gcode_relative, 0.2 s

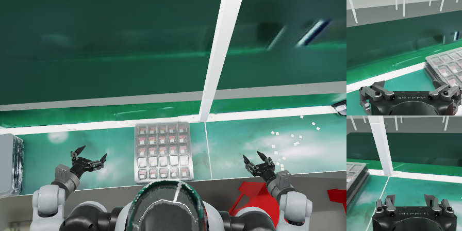R 304 -323 188, 75 27 -60, 30 -95 -6, 62. L 298 333 195, 77 -24 -59, -28 -96 2, 102. Camera 10 -12 1287, 39 2 -92, 4 -100 -1

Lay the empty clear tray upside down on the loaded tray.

T1 G91 G1 X4.5 Y17.5 Z-7.4 A4.7 B4.2 C2.1 S20.1
